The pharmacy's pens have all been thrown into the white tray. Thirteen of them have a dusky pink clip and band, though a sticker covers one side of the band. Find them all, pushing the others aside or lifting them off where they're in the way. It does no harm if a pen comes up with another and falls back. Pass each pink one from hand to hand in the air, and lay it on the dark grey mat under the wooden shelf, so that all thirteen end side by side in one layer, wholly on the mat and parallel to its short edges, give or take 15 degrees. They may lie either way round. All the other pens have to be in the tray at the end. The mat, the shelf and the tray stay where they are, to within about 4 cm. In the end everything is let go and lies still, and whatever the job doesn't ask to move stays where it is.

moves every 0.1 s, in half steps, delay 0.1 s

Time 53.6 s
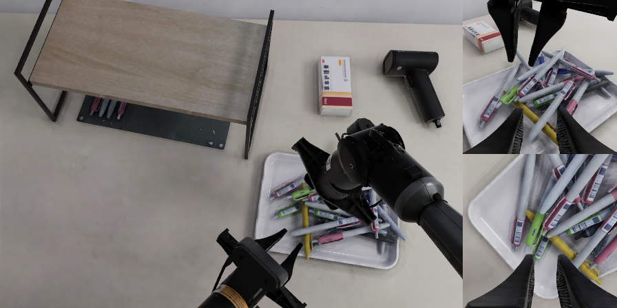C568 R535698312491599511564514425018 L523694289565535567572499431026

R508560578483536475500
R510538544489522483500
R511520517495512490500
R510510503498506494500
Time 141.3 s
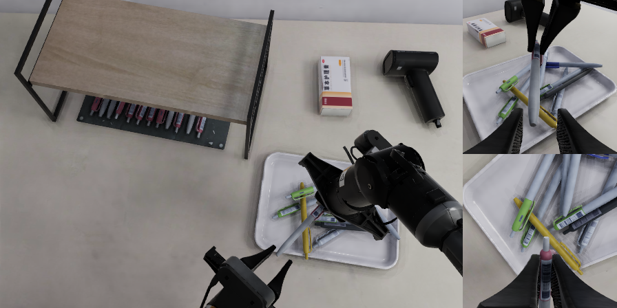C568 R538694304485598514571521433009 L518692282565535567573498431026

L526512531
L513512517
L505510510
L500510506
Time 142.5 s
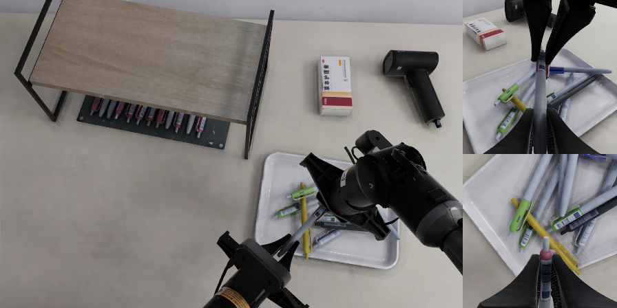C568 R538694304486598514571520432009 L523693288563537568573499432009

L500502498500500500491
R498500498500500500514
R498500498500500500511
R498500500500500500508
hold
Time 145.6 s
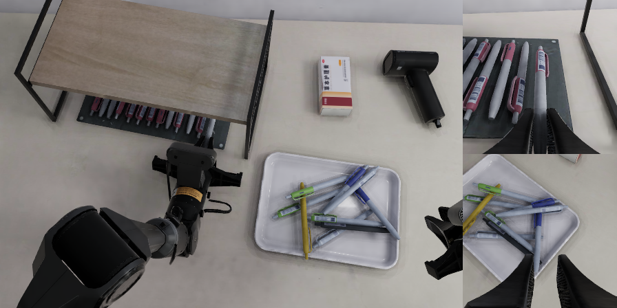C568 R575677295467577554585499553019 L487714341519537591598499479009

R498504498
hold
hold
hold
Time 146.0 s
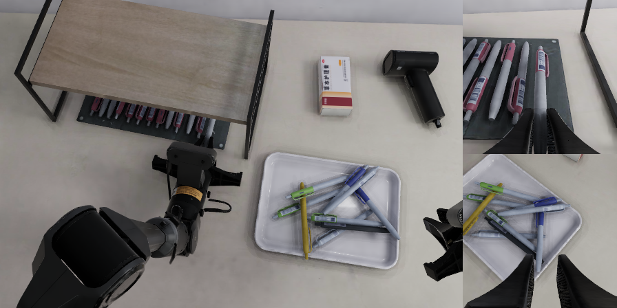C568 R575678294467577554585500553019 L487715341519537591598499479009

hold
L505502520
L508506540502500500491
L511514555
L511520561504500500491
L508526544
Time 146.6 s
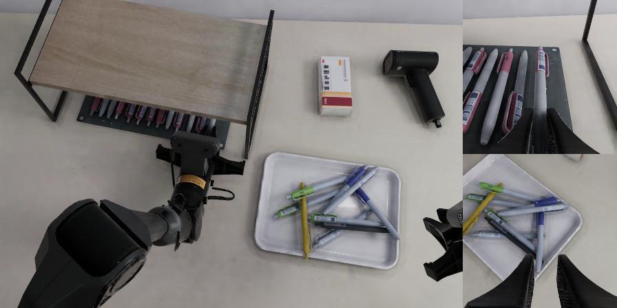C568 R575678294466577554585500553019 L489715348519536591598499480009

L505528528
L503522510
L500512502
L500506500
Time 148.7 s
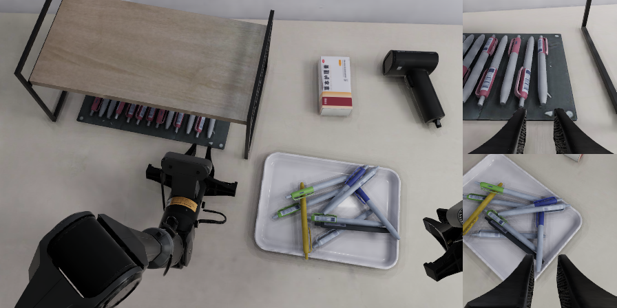C568 R575678294466577554585500553019 L483713333518538591598501480024

L415458378494486498500
L420466398494486498500
L429472418496486498500
L457482452498492498500
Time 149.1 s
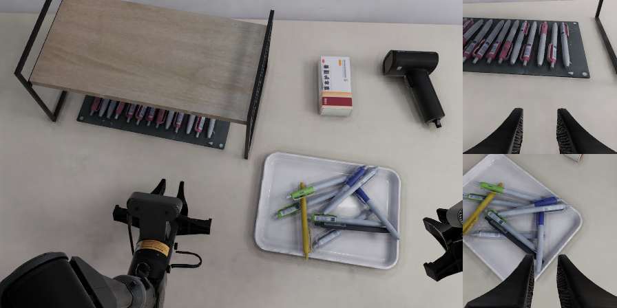C568 R575678294466577554585500553019 L471707314512542590599501487026

L477488477
L492492492
L496494494
L496494494
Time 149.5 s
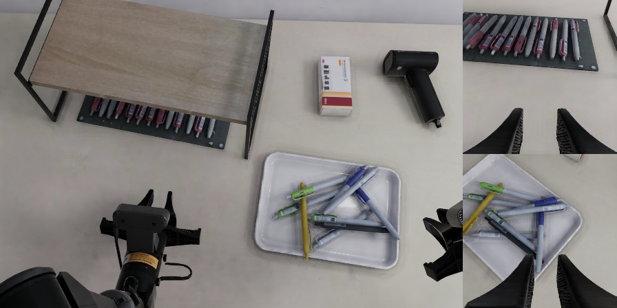C568 R575678294466577554585500553019 L468705310510543590599501489026

L496494496
L496494498
L498496498
hold
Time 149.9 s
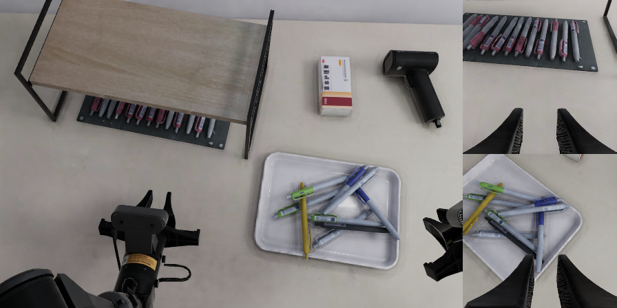C568 R575678294466577554585500553019 L467705310510542590599500489026

hold
hold
hold
hold
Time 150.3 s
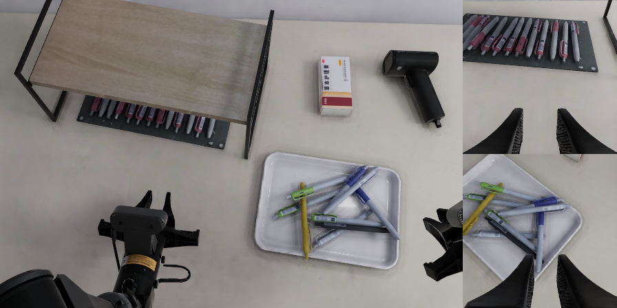C568 R575678294466577554585500553019 L467705310510542590599500489026

hold
hold
hold
hold
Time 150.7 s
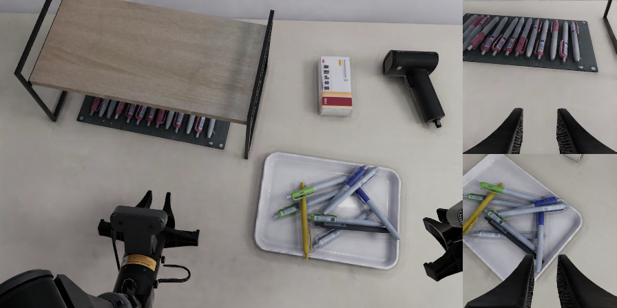C568 R575678294466577554585500553019 L467705310510542590599500489026

hold
hold
hold
hold
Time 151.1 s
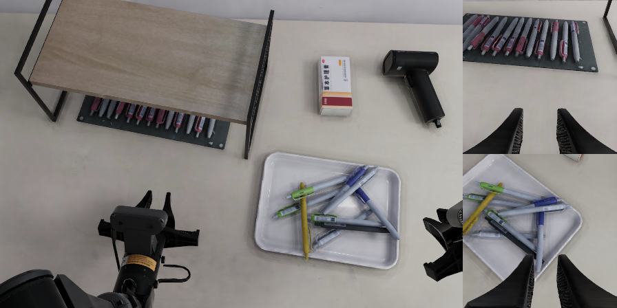C568 R575678294466577554585500553019 L467705310510542590599500489026

hold
hold
hold
hold
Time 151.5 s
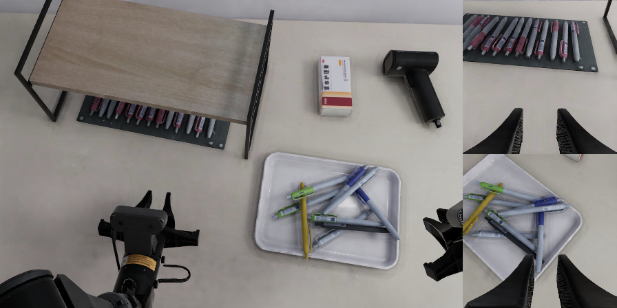C568 R575678294466577554585500553019 L467705310510542590599500489026

done
